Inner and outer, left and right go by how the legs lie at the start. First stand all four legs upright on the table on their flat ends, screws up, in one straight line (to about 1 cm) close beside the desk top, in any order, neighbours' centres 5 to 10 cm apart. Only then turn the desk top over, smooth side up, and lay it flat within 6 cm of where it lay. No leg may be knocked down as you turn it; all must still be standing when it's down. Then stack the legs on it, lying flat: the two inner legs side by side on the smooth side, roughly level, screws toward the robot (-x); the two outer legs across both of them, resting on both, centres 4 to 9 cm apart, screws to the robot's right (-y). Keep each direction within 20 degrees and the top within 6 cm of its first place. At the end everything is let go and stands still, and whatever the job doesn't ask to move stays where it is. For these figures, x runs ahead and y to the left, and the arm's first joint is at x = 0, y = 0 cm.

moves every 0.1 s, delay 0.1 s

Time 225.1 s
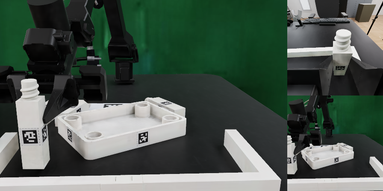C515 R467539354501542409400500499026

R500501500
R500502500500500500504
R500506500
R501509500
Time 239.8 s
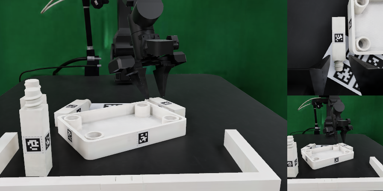C515 R513553428520593469416500446039

R502511498
R501507499
R501504499
R500502500500500500480
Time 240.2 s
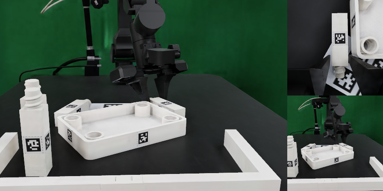C515 R513556427520593469416500446039

R500501500500500500480
R500501501500500500491
R500500501500500500493
R500500501500500500493
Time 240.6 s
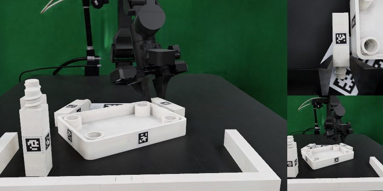C515 R513556427520593468416500446027

R500500500500500500493
hold
R500495500
R500490500
R498474498494493503490
R496461496490485506490
R489450491482474513490
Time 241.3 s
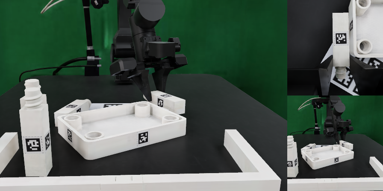C515 R513547427520591465421494439026

R482444487477467519504
R470447480474466526500
R461453475474468530500
R452463470477472534490
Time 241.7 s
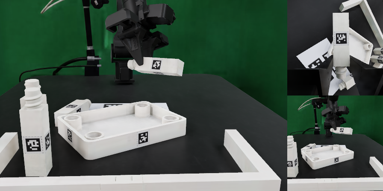C515 R501528419513582444463452421026

R448468467478475537490
R445476465482479539490
R444480464485481541504
R444487463489482543500
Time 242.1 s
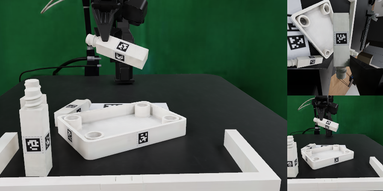C515 R480518405496568427520429433026

R444490462492483545500
R448499462495483547490
R454506462496483549490
R471520467498483547490
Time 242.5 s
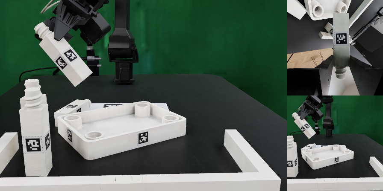C515 R459518390478552418575455451026

R485531472499484544504
R500536482500487532500
R507535489500490523500
R507523495500495511490
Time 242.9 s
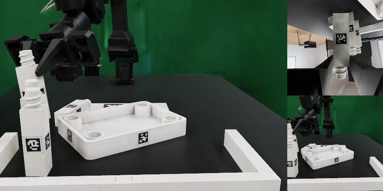C515 R457532382473540412595495469026

R504513498500498505490
R500503499500500501504
hold
hold
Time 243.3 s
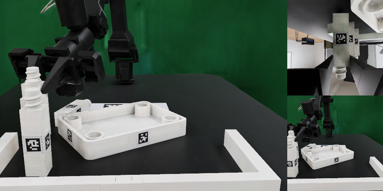C515 R458535381473539412596499470026

R501499499499499500490
hold
hold
R500500500500500500504
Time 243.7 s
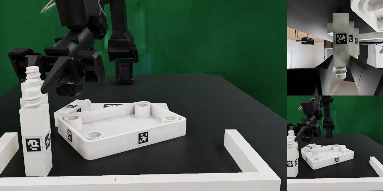C515 R458535381473539412596499471026

hold
R499501500
R500503500
R500506500501500500490
